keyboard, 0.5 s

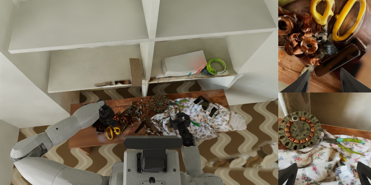R 269 1212 412, -12 48 87, 97 -12 21, 89. L -207 1233 400, 1 100 -2, -73 -1 -68, 45. Camera 1335, 1 90 44, 100 -1 0

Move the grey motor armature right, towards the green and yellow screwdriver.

R> a16 r10 w10 k4 q10 l9 L> a54 r18 s19
